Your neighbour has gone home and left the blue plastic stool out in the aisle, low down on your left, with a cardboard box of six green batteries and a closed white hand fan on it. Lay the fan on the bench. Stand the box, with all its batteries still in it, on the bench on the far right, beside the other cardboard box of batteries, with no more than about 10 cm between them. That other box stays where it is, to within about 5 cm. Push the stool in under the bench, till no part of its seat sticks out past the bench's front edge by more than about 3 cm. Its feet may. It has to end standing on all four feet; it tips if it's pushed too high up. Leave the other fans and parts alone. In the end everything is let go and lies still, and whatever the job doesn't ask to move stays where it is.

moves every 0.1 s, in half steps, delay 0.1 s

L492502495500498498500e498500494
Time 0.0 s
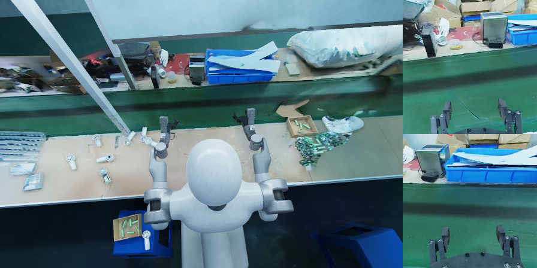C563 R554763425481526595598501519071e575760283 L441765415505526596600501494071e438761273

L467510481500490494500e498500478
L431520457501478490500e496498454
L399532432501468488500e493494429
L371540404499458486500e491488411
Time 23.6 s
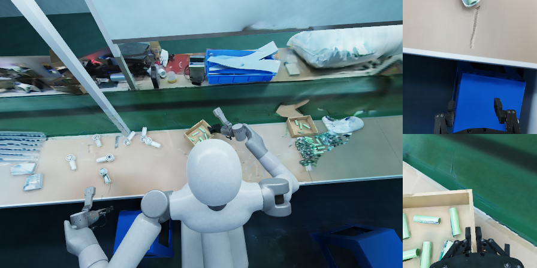C563 R507773405441562551574517565007e597744310 L355790279491594533597500525059e414695211

R715528571498536500494e532504448
R725530551498534498494e532500448
R732528532496534496494e530498448
R734524510496532496494e530494450
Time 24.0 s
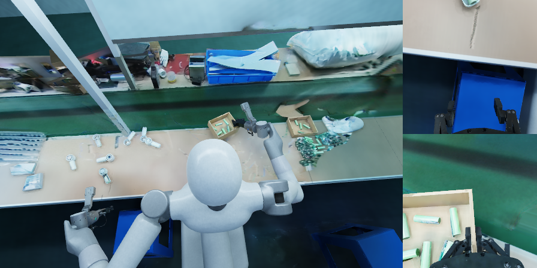C563 R544777418452562562585517549007e602745301 L355790279491594533597500525059e414695211

R727520491496530496494e530492450
R716516476494528494494e528490454
R699510465494526494494e523488458
R682504458496524494494e523488462
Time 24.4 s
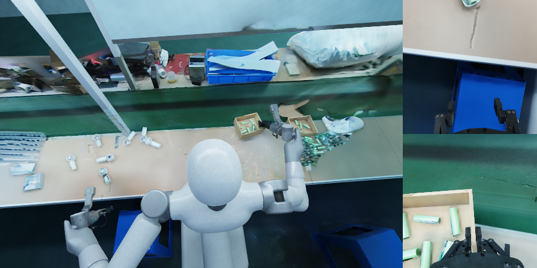C563 R594781417470566569595514528007e609743291 L355790279491594533597500525059e414695211

R660500454496520494494e519488465
R634498454496516496494e516488471
R605494460496514498494e514490477
R577496468496510498494e509492483
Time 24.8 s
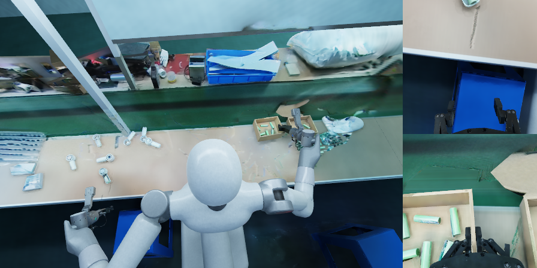C563 R621780409480568571598511517007e612741285 L355790279491594533597500525059e414695211

R546498479498506498494e505496488
R519500489e502498494
R506502494
R504500498
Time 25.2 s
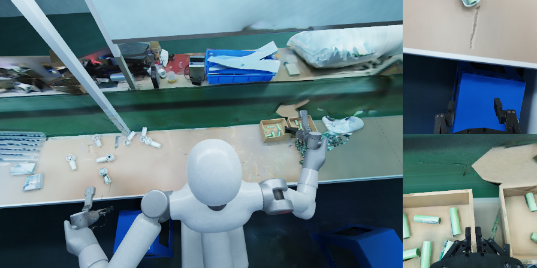C563 R631780405484569570599510512007e613740283 L355790279491594533597500525059e414695211

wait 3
R498530498
R492560495
R488558493498502502494
R492540495
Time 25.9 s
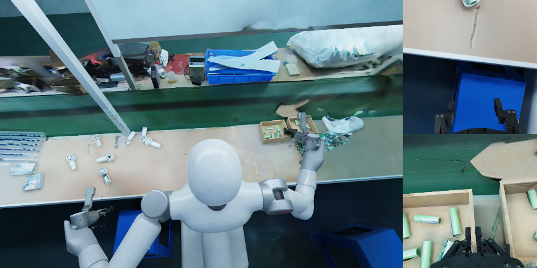C563 R631784405485569571599509512007e612741283 L355790279491594533597500525059e414695211

R496532500
R496522500500500500522
R496510500500500500522
R496506500498500500518
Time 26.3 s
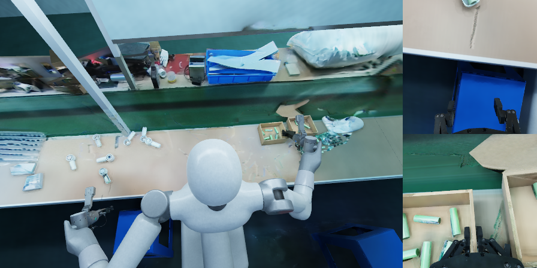C563 R631790404485569571599510511017e610743283 L355790279491594533597500525059e414695211

R496506498
R498504498
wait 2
R501460488
R502414478
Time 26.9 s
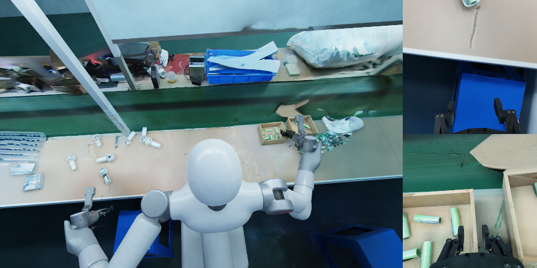C563 R630790404485570570599510511028e611743282 L355790279491594533597500525059e414695211

R509390465502500498522
R508398448502500498522
R509404440502500498535
R509406438502500498524
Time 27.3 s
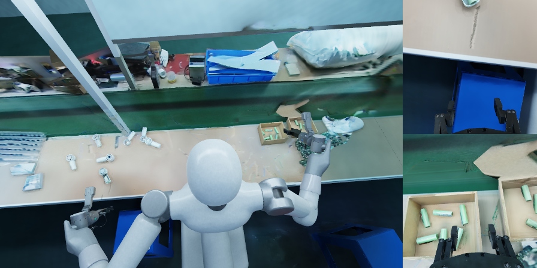C563 R630773397485570570599510511047e614740276 L355790279491594533597500525059e414695211

R507444462500500498514
R505482488
hold
hold
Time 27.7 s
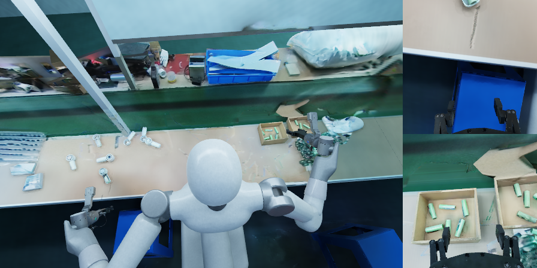C563 R632761389486569571599510511070e616737270 L355790279491594533597500525059e415695210

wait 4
L499510490e502502498
L501536464498500502500e510508495
L509574429494498506500e521516488
L528604402492498505500e531524484
L555626384490500501500e539530483
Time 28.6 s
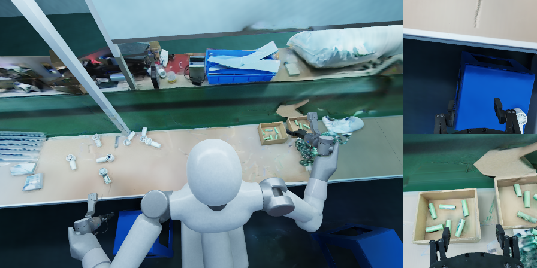C563 R631761389485569571599510511070e616737270 L354797272489594531597504524059e416696209

L581638378490502499500e543534483
L613638384492506497500e547536484
L638630398494510494500e547536488
L651614419497510490500e545534489
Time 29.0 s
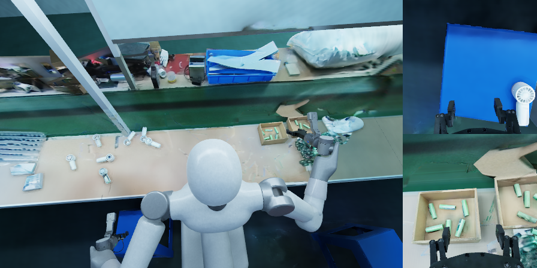C563 R632761389485569571599510511070e616737270 L373827245488596525598507520059e426703206

L645590443501510490500e539530493
L619564465503510490500e530522496
L578538482501506492500e518516499
L530516496e506508500
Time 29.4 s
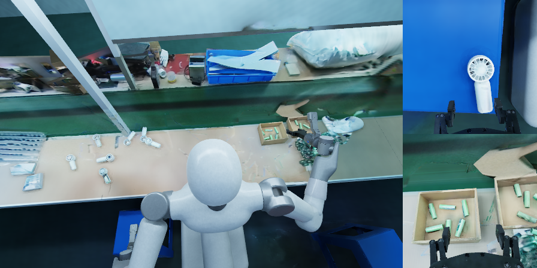C563 R632761389485569571599510511070e616737270 L399843234496597525599500512059e433708204

L506504502
hold
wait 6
L502516504502496500500
L501530508500492500500
